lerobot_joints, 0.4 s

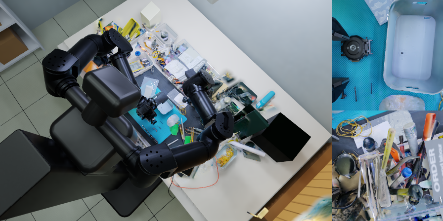R joints -61 -23 83 -88 -23 82 38, 445 -116 77, 0 0 -100, 94 -35 0, 71. L joints -63 25 -119 -120 140 -15 70, 188 7 43, 0 -1 -100, -6 -100 1, 59. Camera 32 -283 1234, 21 20 -96, 70 -72 0
{"right_j1.pos": -60.6, "right_j2.pos": -23.2, "right_j3.pos": 82.8, "right_j4.pos": -88.5, "right_j5.pos": -23.1, "right_j6.pos": 81.8, "right_j7.pos": 38.5, "right_grip.pos": 67, "left_j1.pos": -62.6, "left_j2.pos": 25.5, "left_j3.pos": -119.3, "left_j4.pos": -119.6, "left_j5.pos": 140.1, "left_j6.pos": -14.6, "left_j7.pos": 70.3, "left_grip.pos": 55}

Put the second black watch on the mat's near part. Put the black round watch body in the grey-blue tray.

{"right_j1.pos": -60.6, "right_j2.pos": -23.2, "right_j3.pos": 82.8, "right_j4.pos": -88.5, "right_j5.pos": -23.1, "right_j6.pos": 81.8, "right_j7.pos": 38.5, "right_grip.pos": 67, "left_j1.pos": -64.3, "left_j2.pos": 27.8, "left_j3.pos": -119.8, "left_j4.pos": -120.1, "left_j5.pos": 140.5, "left_j6.pos": -12.6, "left_j7.pos": 69.3, "left_grip.pos": 56}
